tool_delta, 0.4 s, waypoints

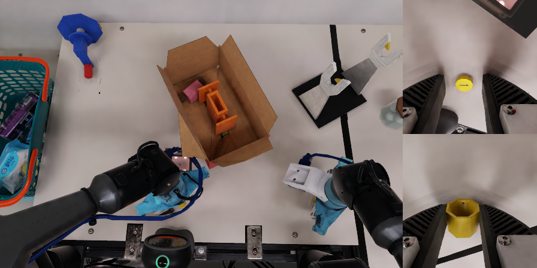R 275 676 34, 15 99 -6, 44 -1 90, 34. L -56 686 29, 9 98 -15, 87 -1 50, 40. Camera 700, -1 96 27, 100 1 0

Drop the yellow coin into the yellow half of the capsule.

R496498501500499500466 L498498504501500501494
